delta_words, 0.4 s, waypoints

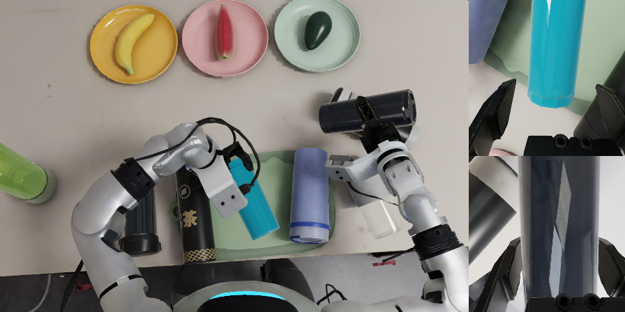R 247 793 308, -15 46 87, -51 -80 33, 62. L -6 844 191, 37 92 -11, -86 30 -40, 79. Camera 939, 0 96 27, 100 0 0

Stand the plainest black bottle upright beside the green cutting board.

R right 84 up 25 near 47 tipaway 17 ccw 14 tipright 25 close 40 L right 0 tipaway 0 close 1
